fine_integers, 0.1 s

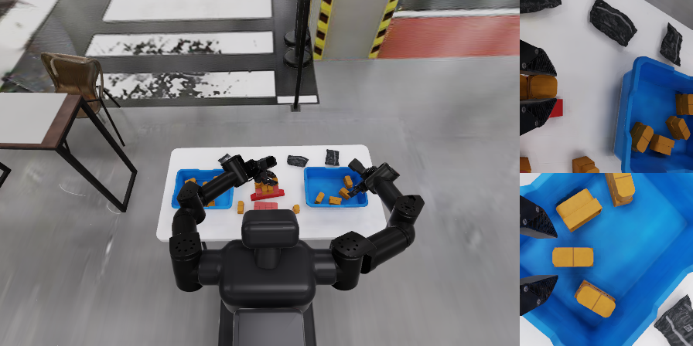R 496 -460 89, 19 18 -97, 69 -73 0, 44. L 556 -50 116, 18 -58 -80, -98 -19 -8, 25. Camera -197 2 1437, 52 2 -86, 0 -100 -2
49575,-45985,8868,-28071,-11159,-3693,4388,55551,-5046,11616,20521,-17395,7596,2493

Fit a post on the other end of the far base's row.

49697,-45944,8181,-28061,-11162,-3665,4509,55480,-4991,11525,20530,-17421,7603,3786
